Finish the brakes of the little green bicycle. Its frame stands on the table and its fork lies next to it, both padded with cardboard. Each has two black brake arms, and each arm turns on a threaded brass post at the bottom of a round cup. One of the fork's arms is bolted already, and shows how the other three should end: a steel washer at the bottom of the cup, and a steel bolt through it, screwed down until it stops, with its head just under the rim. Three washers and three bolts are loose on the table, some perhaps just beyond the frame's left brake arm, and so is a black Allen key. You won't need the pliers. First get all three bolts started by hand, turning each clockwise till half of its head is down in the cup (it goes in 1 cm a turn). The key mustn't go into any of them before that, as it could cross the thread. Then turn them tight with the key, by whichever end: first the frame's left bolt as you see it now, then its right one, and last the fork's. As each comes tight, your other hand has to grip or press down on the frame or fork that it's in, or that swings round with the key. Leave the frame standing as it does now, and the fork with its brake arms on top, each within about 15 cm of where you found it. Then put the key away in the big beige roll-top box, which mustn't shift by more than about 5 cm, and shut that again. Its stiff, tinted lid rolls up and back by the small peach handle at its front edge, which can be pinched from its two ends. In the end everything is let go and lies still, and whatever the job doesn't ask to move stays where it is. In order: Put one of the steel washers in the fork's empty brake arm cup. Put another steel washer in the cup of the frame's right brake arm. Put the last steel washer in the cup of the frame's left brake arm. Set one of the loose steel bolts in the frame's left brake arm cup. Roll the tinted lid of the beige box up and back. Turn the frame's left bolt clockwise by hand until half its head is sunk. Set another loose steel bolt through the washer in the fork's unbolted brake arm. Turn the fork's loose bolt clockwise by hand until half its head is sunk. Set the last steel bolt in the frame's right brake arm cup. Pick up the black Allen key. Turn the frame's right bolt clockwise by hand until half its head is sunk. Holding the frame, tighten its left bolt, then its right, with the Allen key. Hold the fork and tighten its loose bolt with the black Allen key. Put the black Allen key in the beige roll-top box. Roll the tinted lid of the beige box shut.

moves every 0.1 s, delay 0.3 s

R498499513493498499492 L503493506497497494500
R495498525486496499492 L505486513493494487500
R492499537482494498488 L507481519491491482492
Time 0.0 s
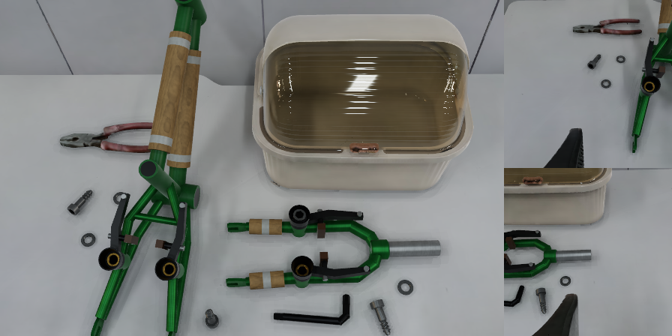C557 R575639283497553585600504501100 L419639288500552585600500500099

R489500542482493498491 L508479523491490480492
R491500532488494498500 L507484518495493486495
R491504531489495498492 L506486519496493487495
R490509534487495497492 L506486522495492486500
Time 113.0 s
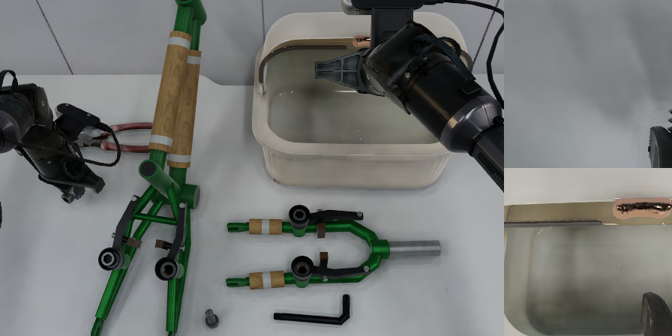C557 R532642380504577564600500494012 L412702372501600500588500452011

R501497489
R501497489
R501497489
R501498492
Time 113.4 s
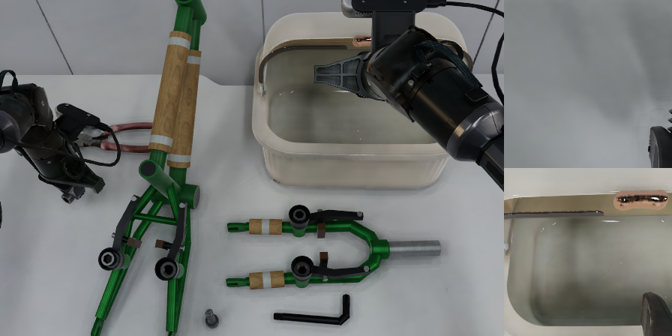C557 R532641377503576564600500495012 L412702372501600500588500452011

R500500494
R500501496
R501501496
R501501496
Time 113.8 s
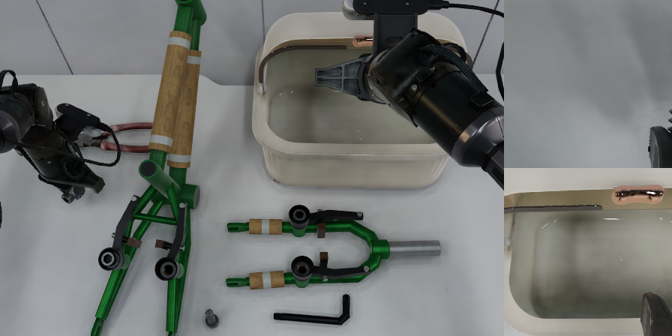C557 R532639375503576565600500495012 L412702372501600500588500452011

R501501497
R501501497
hold
hold
hold
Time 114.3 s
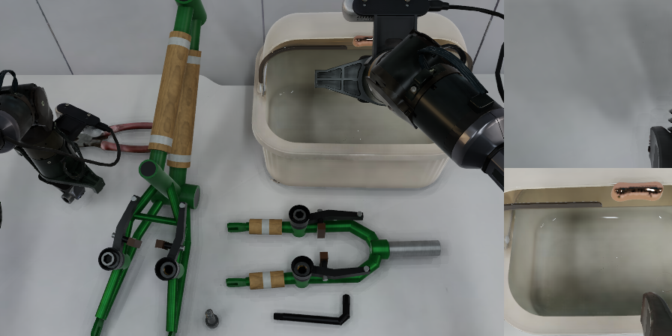C557 R532640374504577564600500494012 L412702372501600500588500452011

hold
L503486504503499500490
L507472508507497499490
L510462511509497498490
L509471508507497498490
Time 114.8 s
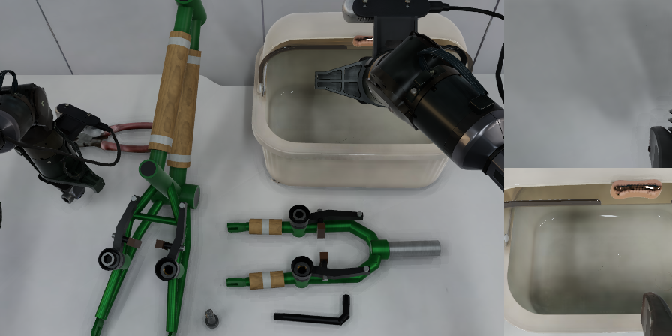C557 R532640374504577564600500494012 L412701373501600501588500452011

L515474505506496496490
L522473504506494494490
L528469504507493492490
L523476504506494493490
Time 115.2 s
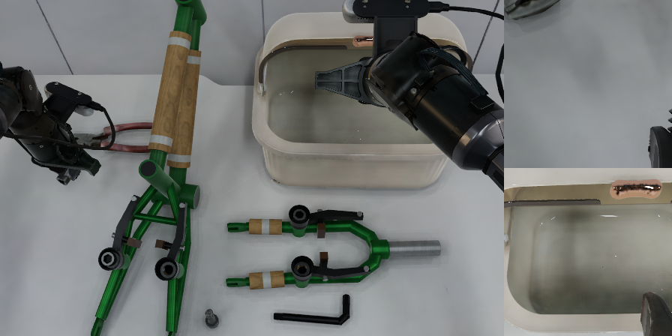C557 R532640374504577564600500494012 L413690376502600510589502455011

L526478503505493492490
L529477502505492490490
L534474503505491489490
L538472502505490487490
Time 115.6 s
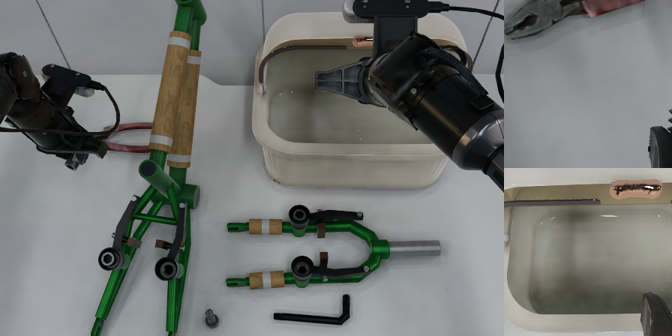C557 R532640374504577564600500494012 L420680377509598517593498462011

L539472501505490486490
L537475500504490487490
L537476499503490486490
L539476498502489485490
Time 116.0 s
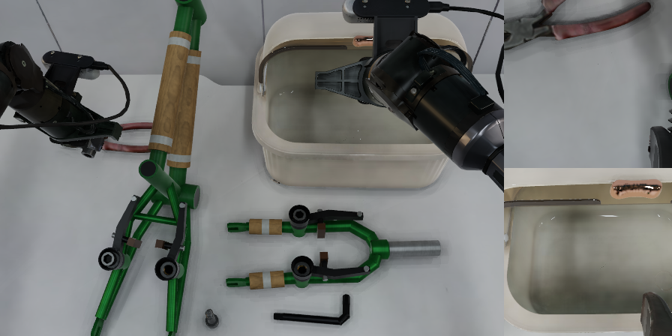C557 R532640374504577564600500494012 L429672377518596523595489471011

L535479498501490486490
L536478497501490486490
L538478496500490485490
L534480496500491486490
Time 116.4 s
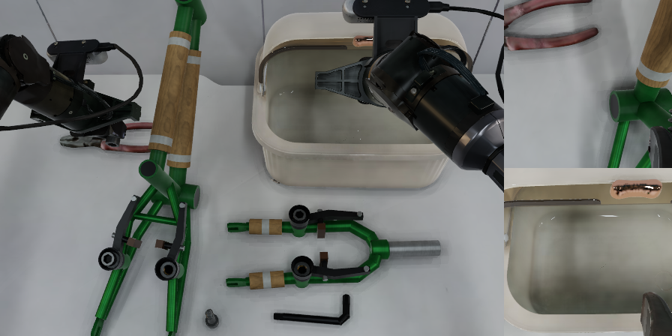C557 R532640374504577564600500494012 L440664376530591528595475481011

L535480495498491485490
L536479493497491484490
L531482494497492486490
L533481492497492485490
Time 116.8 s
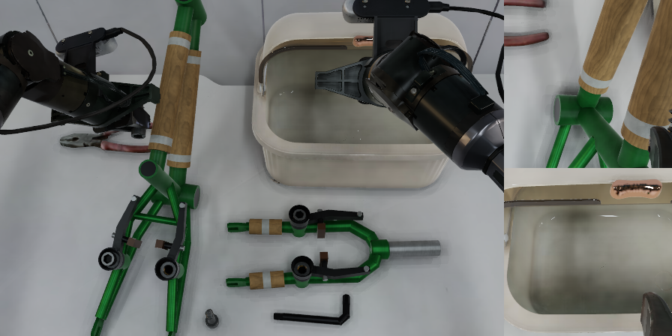C557 R532640374504577564600500494012 L451656374540586531591461491011

L535480492496491483490
L529484493496492486490
L531482492495492485490
L533480491493491484490
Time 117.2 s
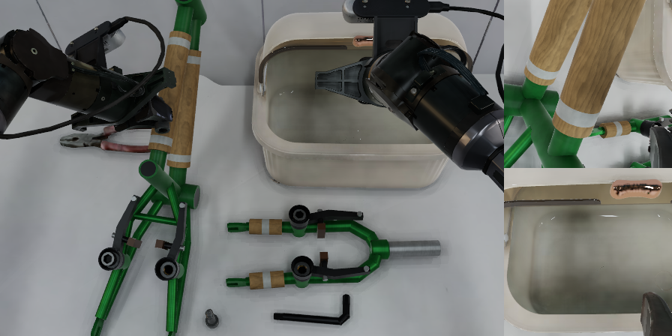C557 R532640374504577564600500494012 L461650371551580531584446501011

L527485493495493487490
R500500500499483485500 L529484491493493486490
R500500500499465469500 L531482489491492484490
R500500500499451457500 L535480487489491481490
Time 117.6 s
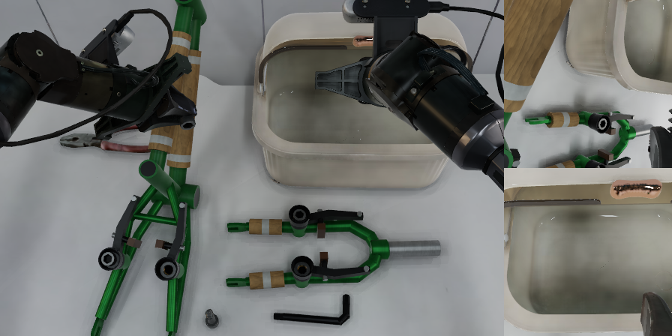C557 R532640374504577564600500494012 L470644368560573531574434513011

R500500500499446453500 L537478485487491480490
R500499501499445452500 L535480485486491481490
R499499502499445452500 L534481486485491481490
R499499502499445453500 L532484486484492482490
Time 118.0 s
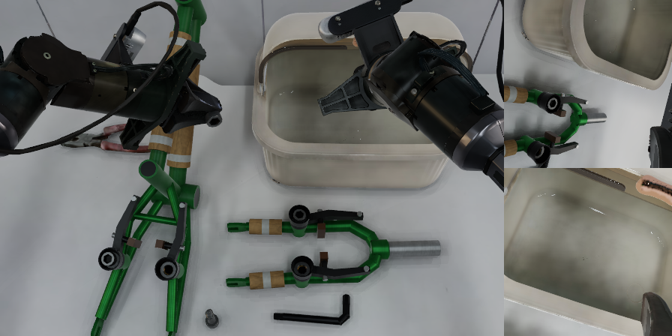C557 R532640374505577564590469530012 L480638364570565529560424526011

R499498502499445453500 L531485487484492482490
R492493490499457471507 L528488488484493484490
R485488478497469488507 L526491489484493486490
R483487476496482500500 L520494492487495489490
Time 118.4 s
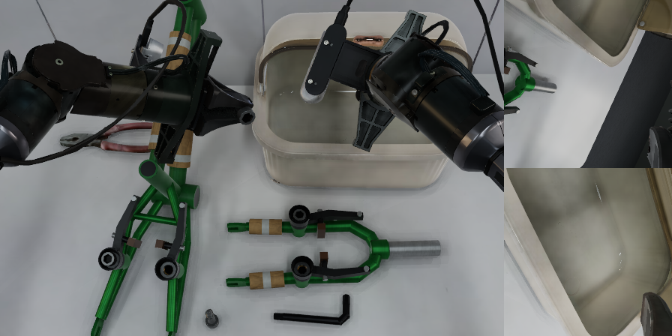C557 R532640373505577564529438573012 L490632359579555526541420545011

R479486472496484505507 L519497493486495490490
R478487468495484505506 L519499493485495490490
R482490472495486504500 L517501494487496491490
R481489470496486505507 L517507496485496492490
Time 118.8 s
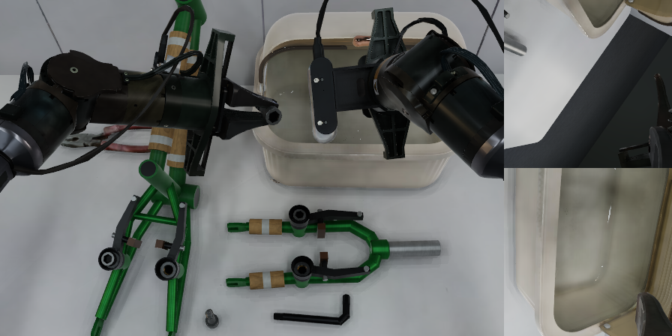C557 R529636368496578562491438578020 L498629355585547523526424560011

R482490470496486505507 L517512497485496493490
R482490471497486505500 L516515498484496494490
R484491475497488504506 L514521500486497496490
R487492480498490504506 L511523502488498498490
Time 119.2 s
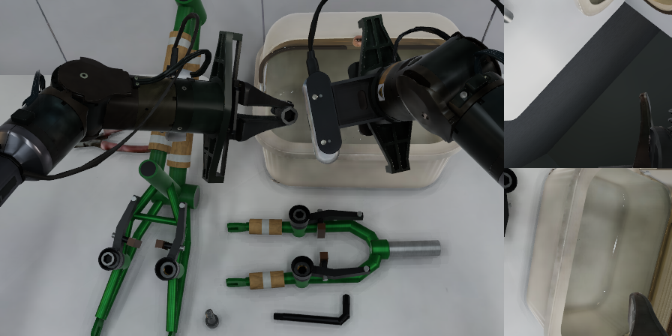C557 R523631359483580558482440578029 L502627353588542521516431571011

R490494484498493503500 L509523502490498499490
R491496486498494503500 L507521502492499500490
R492497488498495503500 L507519501493499500490
R493498490499495503500 L507517501494499500490
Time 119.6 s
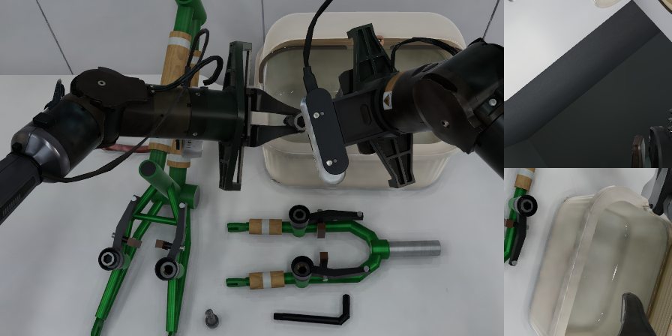C557 R519628351474580554474440576036 L506632353589541519511441580011

R493498491499495502500 L507516500494499500490
R493497491499496502500 L506516501494499500490
R492496492499496502500 L506516500494500500490
R494498493499497502500 L505514500495500500490
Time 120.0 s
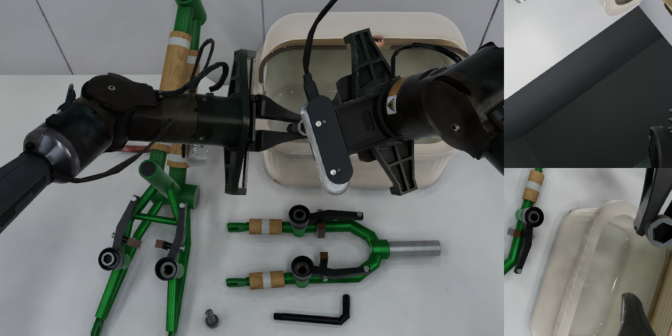C557 R517626348469580552472440575036 L507636353589542518509445583011

R496499495499498502500 L505510500496500500490
R496500497 L504507499
R496501498 L504506499
R496500499 L504506499
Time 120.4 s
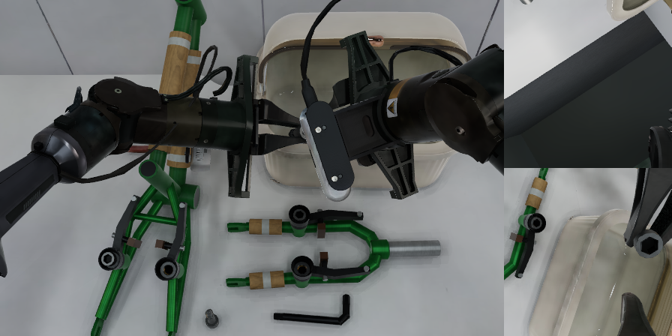C557 R516625346467579551469440574036 L507639354589543517509448585011

R496500499 L504506499
R497500499 L503505499
R498500500 L502502499
hold
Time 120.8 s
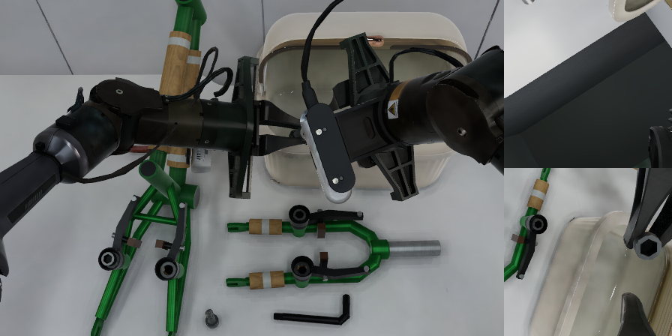C557 R516625346466580550469440574036 L508640354589543516509450586011

hold
hold
R493509504
R487517507
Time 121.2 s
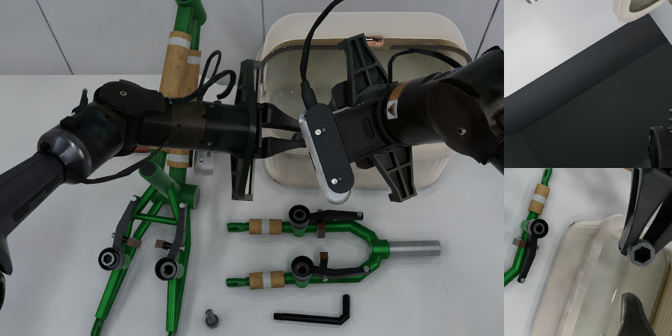C557 R515625345466580550469440574036 L508640354589543516509450586011

R484522508
R487520507
R491518507
R493515508
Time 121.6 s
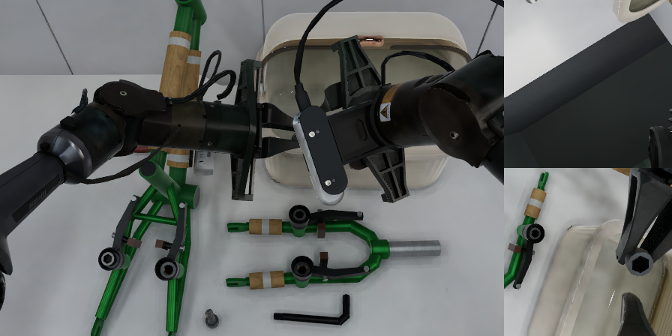C557 R513627346464579550470439573036 L508640354589543516509450586011

R494514508
R495513506
R496512506
R497512506
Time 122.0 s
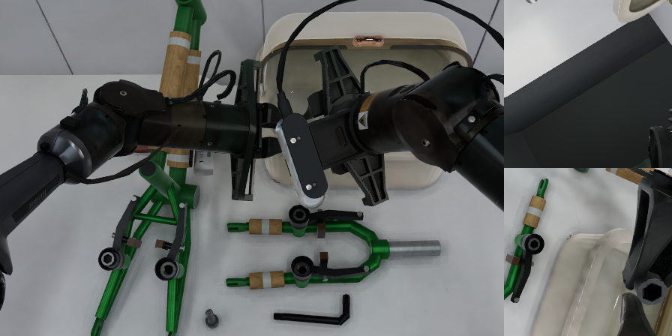C557 R509632348464579550470439574036 L508640354589543516509450586011

R498512506
R498512506
R499510505
R500507504
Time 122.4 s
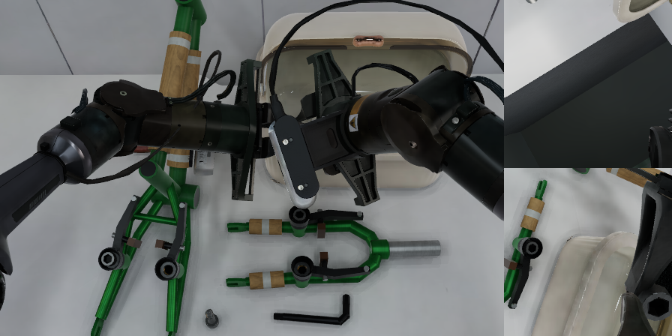C557 R508634349464579550470439574036 L508640354589543516509450586011

R501506503
R501505503
R501505503
R501505503
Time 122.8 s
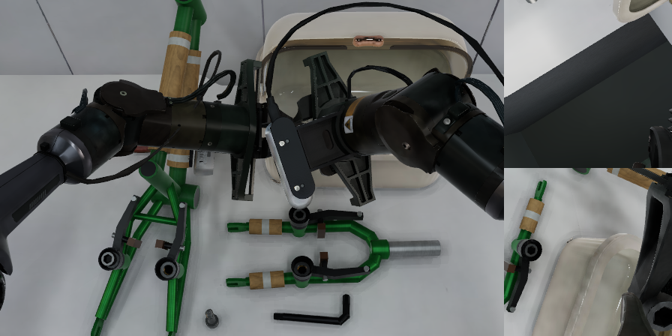C557 R507636350464579550470440574036 L508640353589543516509450586011

R501504502
R500503501499500499464
R500502501499500500464
R500501500499500500479
R500500500499500500481
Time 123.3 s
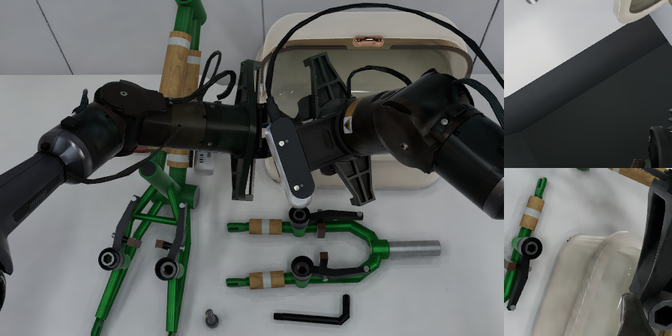C557 R507636351465579550470440574029 L508640354589543516509451586011

R501500501499500500481
R501500501500500500481
hold
hold
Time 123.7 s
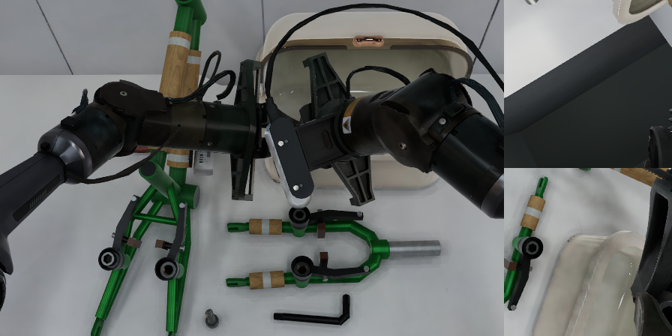C557 R507637351465579550470440574020 L508641354589543516509451587011

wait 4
L501500500500500500523
L500500500500500500523
L500500500500500500517
L499501502
R500498501 L485495500
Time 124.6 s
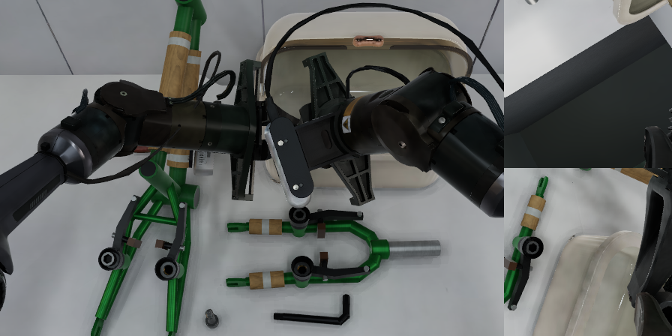C557 R507637351465580549469441574020 L508641354589543516509451587024

R500498501 L472489497
R500498500 L472489496
L466492501500498501500
L461496505499497502500
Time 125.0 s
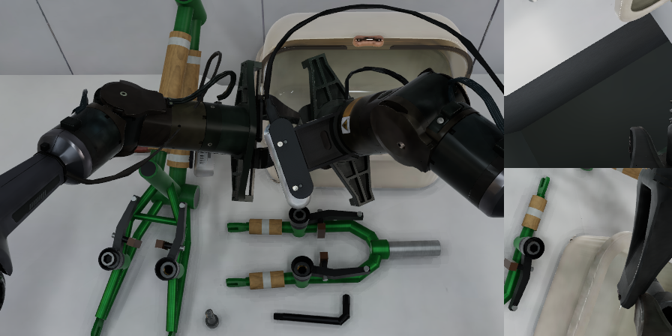C557 R507637351465580549469441574019 L507639353589543515509451587033

L467500505499497502500
R508500496499498497490 L467503512499494502500
R516503491497496495490 L465506518499491502500
R516503490497495494490 L471507515498492502500
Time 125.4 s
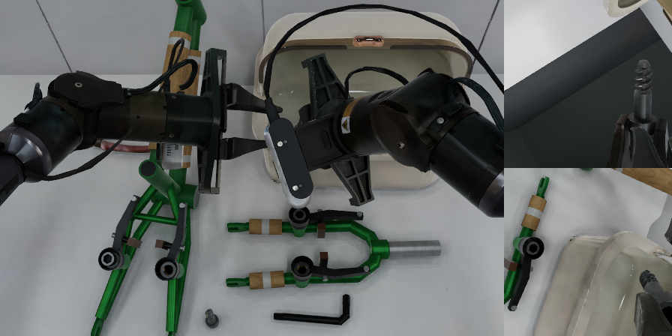C557 R507637351465580549469441574019 L497634353589541517507449586033

R509516489495492491490 L480507510498495502500
R501528490494489488490 L490507504499497502500
R497538489492486485490 L494507501
R495545488490484483490 L495506501
